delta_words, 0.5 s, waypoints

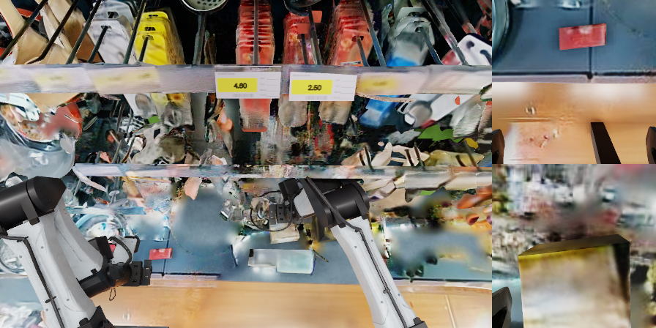R 128 1034 349, -9 97 24, 99 8 6, 98. L -355 925 145, -1 96 27, 100 1 0, 94. Camera 1131, -2 88 48, 100 2 0

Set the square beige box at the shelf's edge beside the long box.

R left 7 down 26 away 14 tipaway 1 tipleft 6 L right 4 near 4 tipnear 1 cw 1 tipright 1 open 1
